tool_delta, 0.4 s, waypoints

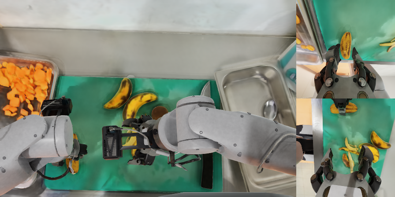R -43 885 134, -56 83 -2, -6 -1 100, 85. L -191 929 115, 1 100 0, 100 -1 7, 34. Camera 966, 0 96 27, 100 0 0

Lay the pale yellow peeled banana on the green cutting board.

R533485509497513505522 L500500500500500500484
